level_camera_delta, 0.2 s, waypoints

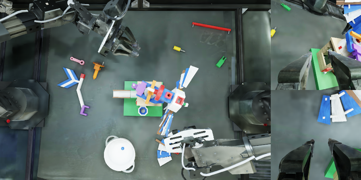R 157 627 -93, 4 100 8, -98 6 -21, 23. L -7 522 176, 84 36 -40, -19 -49 -85, 28. Camera 694, -2 100 9, 100 2 0

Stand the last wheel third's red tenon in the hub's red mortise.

R494496491497523501501 L500500500500500500501
